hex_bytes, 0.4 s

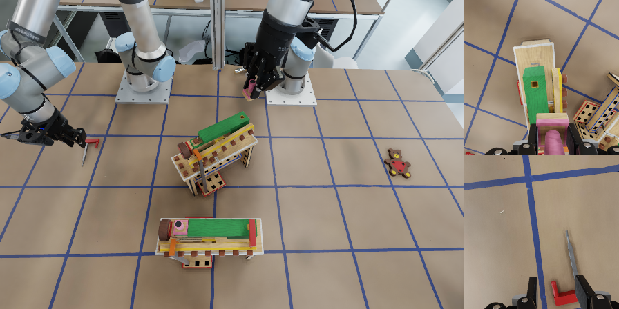R -538 693 429, 1 100 3, -100 0 7, 41. L 67 392 416, -23 96 -12, 46 0 -89, 31. Camera 809, 4 87 50, 100 -4 0

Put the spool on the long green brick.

7DD89E86A7FB80271F89A6E97ED84E7FF8027DFFF6
